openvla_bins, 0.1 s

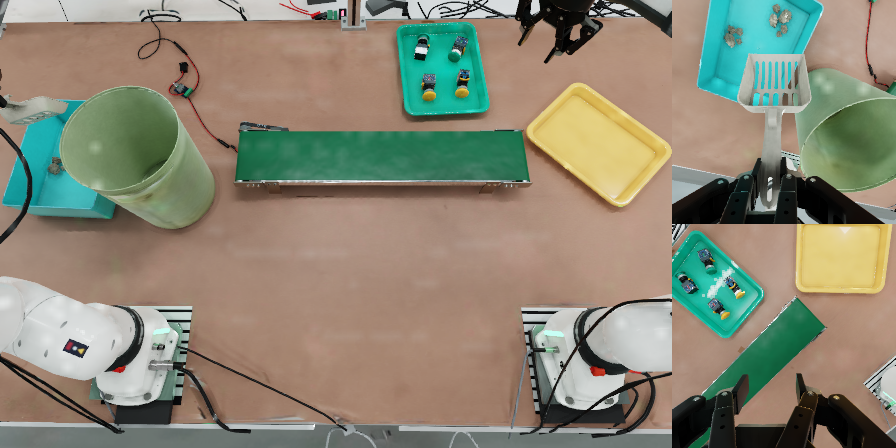R 370 -324 734, 2 32 95, 70 67 -24, 55. L -652 -231 758, 18 62 76, 93 -36 7, 22. Camera 1034, -2 -32 -95

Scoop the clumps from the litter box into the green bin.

128 128 128 128 128 128 158 119 134 148 129 133 144 1
